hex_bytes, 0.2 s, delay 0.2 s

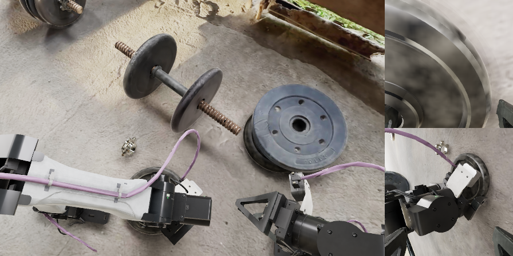R 113 525 42, -74 57 37, 51 82 -25, 76. L -60 729 54, -1 100 -1, 69 0 -72, 86. Camera 758, 1 93 37, 100 -1 0

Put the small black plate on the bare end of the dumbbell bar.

8008008008008008002867FA7F5810800800800077
